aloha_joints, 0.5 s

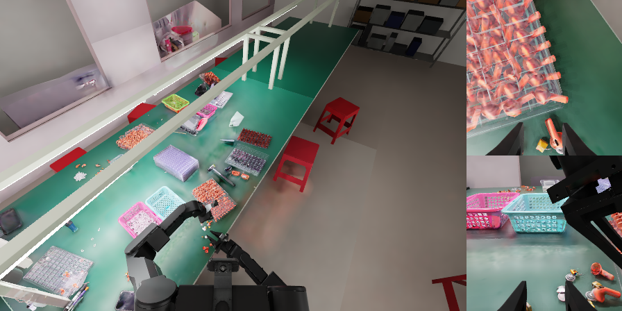R joints -8 11 44 -89 -14 12 -5, 366 93 66, 57 82 2, 82 -57 -2, 27. L joints 44 -30 -54 80 53 -30 -63, 475 98 61, 16 -45 -88, -92 -39 3, 27. Camera -76 -22 1215, 66 -1 -75, 1 -100 1
[0.764, -0.525, -0.941, 1.396, 0.919, -0.523, -1.098, 0.27, -0.133, 0.198, 0.770, -1.547, -0.241, 0.218, -0.081, 0.27]

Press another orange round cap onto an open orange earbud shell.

[0.649, -0.759, -0.930, 1.529, 0.753, -1.090, -0.669, 0.28, -0.135, 0.210, 0.761, -1.559, -0.253, 0.226, -0.082, 0.28]
